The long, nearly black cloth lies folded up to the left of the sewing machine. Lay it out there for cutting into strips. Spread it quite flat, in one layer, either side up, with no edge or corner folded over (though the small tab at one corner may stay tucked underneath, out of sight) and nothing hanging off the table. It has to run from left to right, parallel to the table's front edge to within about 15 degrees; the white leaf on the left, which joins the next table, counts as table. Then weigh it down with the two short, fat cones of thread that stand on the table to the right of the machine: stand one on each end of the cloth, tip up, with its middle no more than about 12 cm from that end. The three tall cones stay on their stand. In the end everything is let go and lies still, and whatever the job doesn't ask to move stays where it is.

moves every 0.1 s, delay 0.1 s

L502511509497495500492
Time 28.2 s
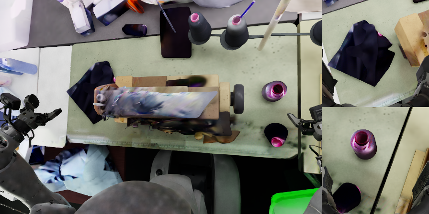C572 R564691266471558576594500535121e542675153 L341658271533560573592496462121e343662162

L503523518494489500492
L508528522494489500487e491492501
L508528522494489500491e486486501
L507531520491489502487
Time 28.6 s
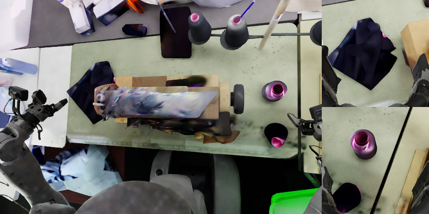C572 R564691266471558576594500535121e542675153 L342668280520565573598493480106e342661164

L507530521492489501491
L507527522493489501487
L507528522493489500492e490493522
L508528523493489500487e490492525
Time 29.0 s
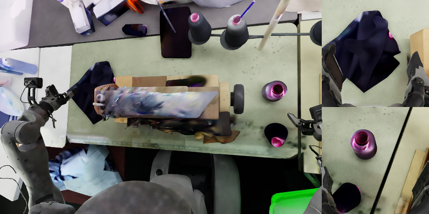C572 R564691266471558576594500535121e542675153 L343680288507573568600492499091e338659171

L506529522493489501491
L506527523493489501487
L506527523493489501492
L506526523493489501487
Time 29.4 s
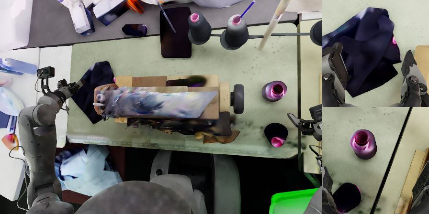C572 R564691266471558576594500535121e542675153 L344691297494580560598494518076e337658183

L508527523493488500491
L508527524494488500487e511502537
L508527524494489500491e512500537
L506527523493489501487
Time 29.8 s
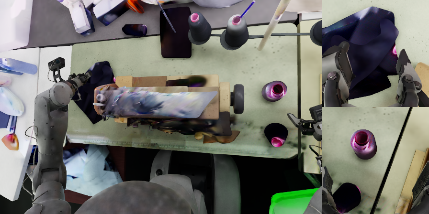C572 R564691266471558576594500535121e542675153 L346704307483586548593497538058e343660199

L507527522493489500491
L508528521494490500489
L507529519495491500493
L505518512498495500500
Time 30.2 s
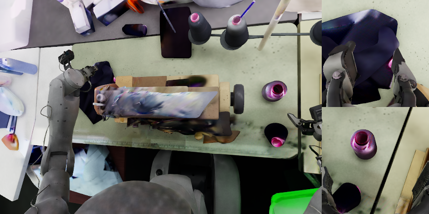C572 R564691266471558576594500535121e542675153 L348715314477589539587501550046e350661210

L504517508499498500500
L503519507499498501500
L505521505
L503512504499499500500
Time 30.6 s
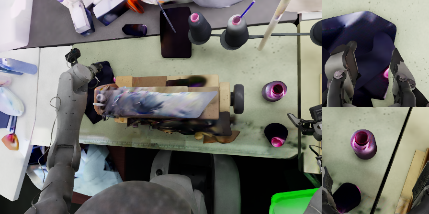C572 R564691266471558576594500535121e542675153 L349723317476590537585502552045e355663214

L502510503
L503510503
L503511502
L503509501
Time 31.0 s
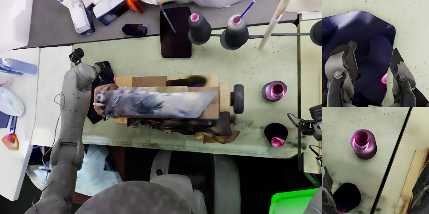C572 R564691266471558576594500535121e542675153 L350727318475590536585502553045e358663216

L502507501
L502506502
L502506502
L502505502e508504501
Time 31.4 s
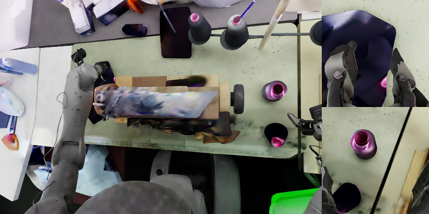C572 R564691266471558576594500535121e542675153 L350729318475590536585502553045e359664216

L502505501e508504500
L502505499
L500504499
hold
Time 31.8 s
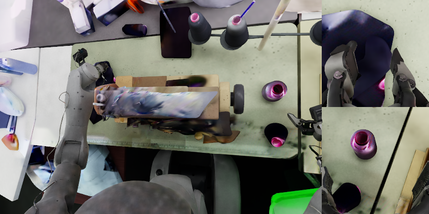C572 R564691266471558576594500535121e542675153 L351730319476590536585502553045e361665217

hold
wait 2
L501502499
L502503497
L502505496
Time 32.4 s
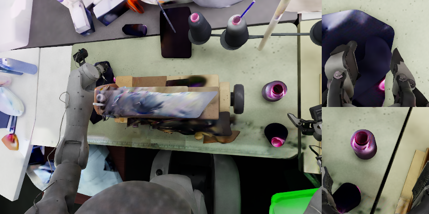C572 R564691266471558576594500535121e542675153 L351731318476590536585502552045e362665216

L502503497
L501504498
L501505499
L501505499
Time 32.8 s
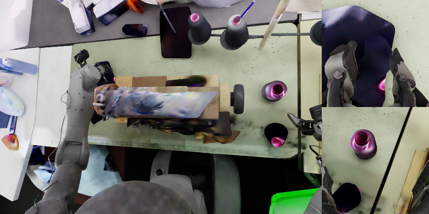C572 R564691266471558576594500535121e542675153 L351732318475590537585502553045e362665216

L501505499
L500505499
L500504499
L500505499
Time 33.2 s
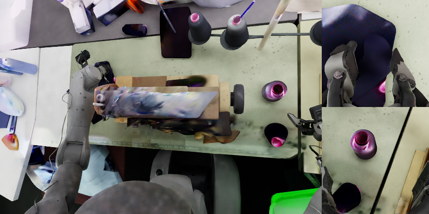C572 R564691266471558576594500535121e542675153 L351734318475590537585502552045e363666216

L501506499
L501504499
L500500500
hold
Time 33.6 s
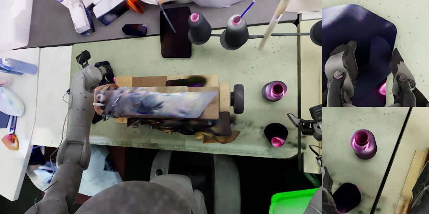C572 R564691266471558576594500535121e542675153 L351734318475590537585502553045e363666216

hold
hold
L500501500500500500460
L500501500500500500460
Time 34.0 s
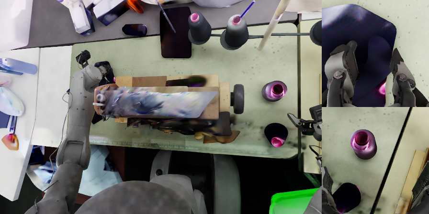C572 R564691266471558576594500535121e542675153 L351734318475590537585502552032e363666216

L500501499500500500468
L500501499500500500484
L500501499500500500491
L500501499500500500492
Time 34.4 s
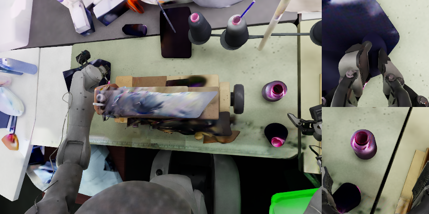C572 R564691266471558576594500535121e542675153 L351734318475590537585502552009e363666216

L500500500500500500492
L500494500
L500488500
L497474499
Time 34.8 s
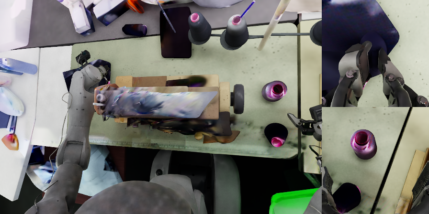C572 R564691266471558576594500535121e542675153 L352732317476590536585502553009e361665216

L494463496
L494473499
L497490502
hold
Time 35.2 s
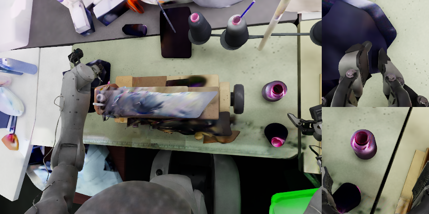C572 R564691266471558576594500535121e542675153 L350723316476590537585501553009e358664214

hold
hold
hold
L493477497497498497492
L487455493495495493492
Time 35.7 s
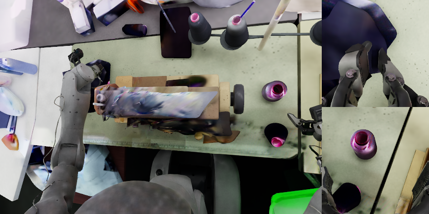C572 R564691266471558576594500535121e542675153 L350722314477592533585502553009e355662215

L479440495497493491492
L479442492498493491492
L475446487500493492492
L473448483501494493492
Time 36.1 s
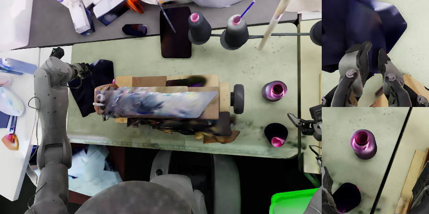C572 R564691266471558576594500535121e542675153 L343700310488595527578492562009e345653214

L467454476502495495492
L466458473503495495492
L470470474502496495492e471473470
L473477477502497496492e477476472
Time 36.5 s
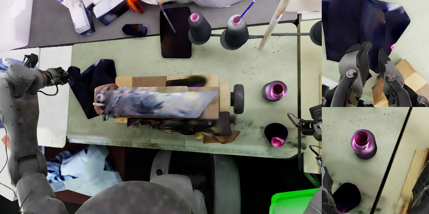C572 R564691266471558576594500535121e542675153 L331684300495595530573484566009e330641204

L475483477502498496492
L476484477502498496492
L477487478502498497492
L481489481502499498492e487477475
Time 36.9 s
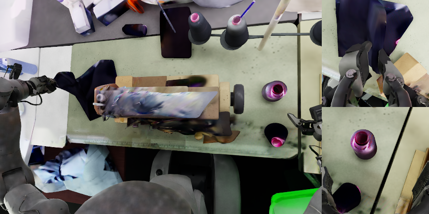C572 R564691266471558576594500535121e542675153 L321677290500594533570476567009e323632193

L485492485501499498492e488475478
L489496490
L492497492500500499492
L493496492
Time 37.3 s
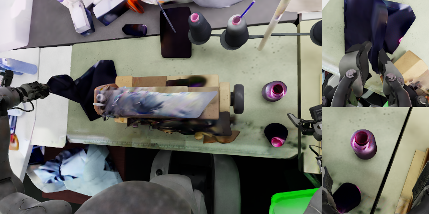C572 R564691266471558576594500535121e542675153 L318675286501594533569475567009e321627187

L492495493501499499492e495485489
L494496494e496484490
L494497494500500500492
L496498496
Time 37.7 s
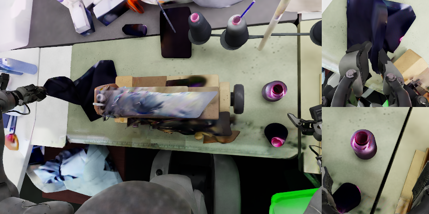C572 R564691266471558576594500535121e542675153 L315674284502594534569474568009e320624184

L497498497
L497498496501500499492e498493494
L497498496e498492493
L497499496
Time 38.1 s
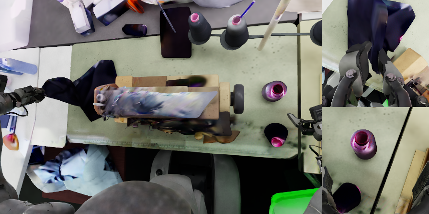C572 R564691266471558576594500535121e542675153 L313673282503594535568472568009e320623182

hold
hold
hold
hold
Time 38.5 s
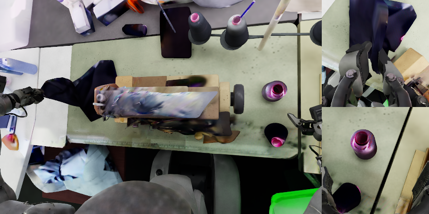C572 R564691266471558576594500535121e542675153 L313673282503594535568472567009e320623181

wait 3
L488501492501501498492
L477501483502502497492
L470503479502500497492
L471503479502501497492e501504485
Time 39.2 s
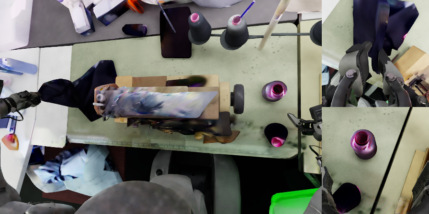C572 R564691266471558576594500535121e542675153 L305673275508592537570468564009e320626177

L471504479502501497492e500499486
L470505478501501497492
L471507479501501497492
L471509480502501498492
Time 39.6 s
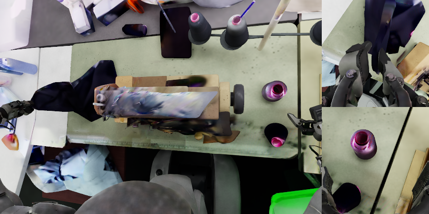C572 R564691266471558576594500535121e542675153 L294675267512591539571464560009e321628172

L472511480502501498492
L472513480e499492492
L473514480501501499492e498488493
L473516479501502500492
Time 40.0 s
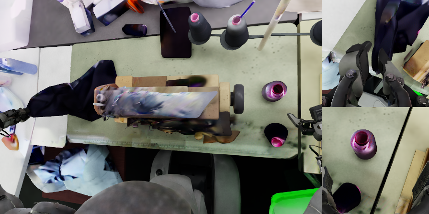C572 R564691266471558576594500535121e542675153 L283680259515590541573462557009e321628170

L474518481
L475520482501500499492
L477522483501501499492e497490504
L478522485501501500492e497488507
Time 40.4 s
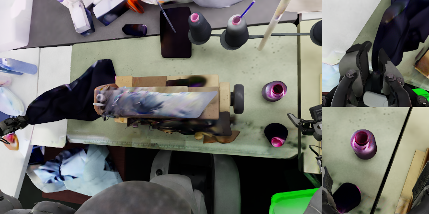C572 R564691266471558576594500535121e542675153 L275687253517588544573459554009e321626171

L478526483
L480528484500500500492
L488516492
L490514493
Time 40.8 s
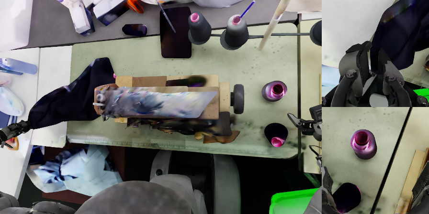C572 R564691266471558576594500535121e542675153 L268697246517588543574460553009e320625175

L490515496500501501492
L489518494
L494509499
L496507500501500501492e500500504
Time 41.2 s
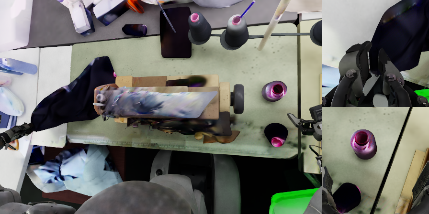C572 R564691266471558576594500535121e542675153 L265703244517589543575461553009e320626179

L496509498e500501503
L495509496499500502492
L496507500
L498507500
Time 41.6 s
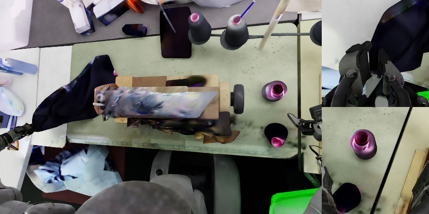C572 R564691266471558576594500535121e542675153 L264706243515589542577462552009e320627180

L499505500
L498504500
L498505499
L498505500
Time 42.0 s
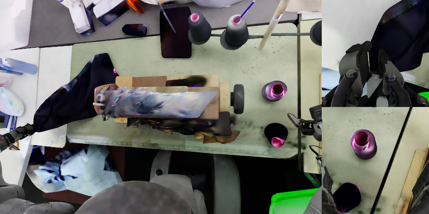C572 R564691266471558576594500535121e542675153 L264708243515589542576462552009e321629182

L498503500
hold
hold
hold
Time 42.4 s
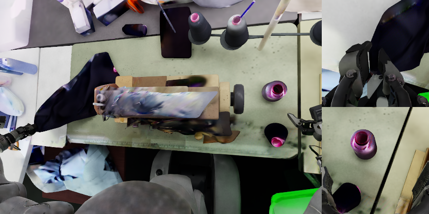C572 R564691266471558576594500535121e542675153 L263709243515589543576462552009e321630183

hold
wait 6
L494510497499504508492
L487520493498507514492
L486525488497509516492
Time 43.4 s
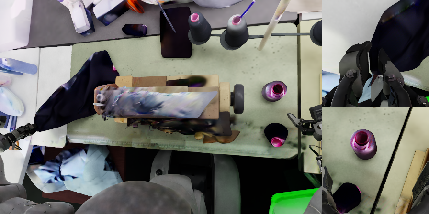C572 R564691266471558576594500535121e542675153 L259714242505591541584473548009e321630181

L486525489497509515492
L487527488497509515492
L488526491498508514492
L494518493498505508492
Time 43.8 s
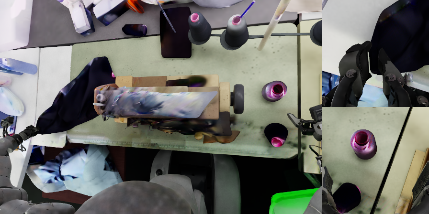C572 R564691266471558576594500535121e542675153 L253724238491592539592493538009e322632180

L496516495498504506492
L494515497499504507492
L495515496499504506492
L496512497499503505492
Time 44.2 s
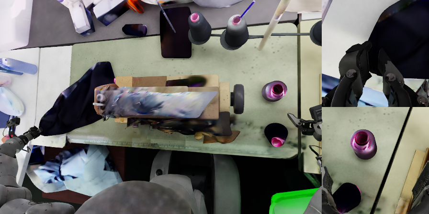C572 R564691266471558576594500535121e542675153 L251729237485591538594502533009e323634180

L497508499500502504492
L498507499
L499507498499501501492
L499506499500500501492
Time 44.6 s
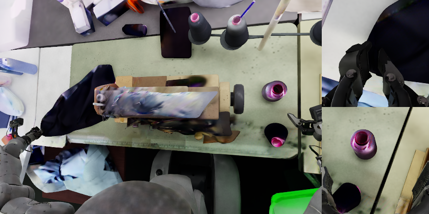C572 R564691266471558576594500535121e542675153 L250732236483591538595505531009e323636181

L499505500500500502492
L498506499
L500506499500501501492
L499505500
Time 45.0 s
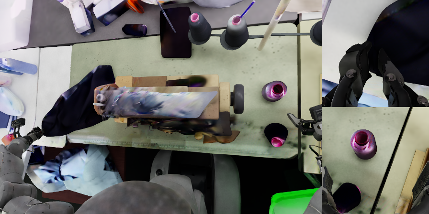C572 R564691266471558576594500535121e542675153 L250734236481591538595507531009e324638182

L499502499
hold
hold
hold
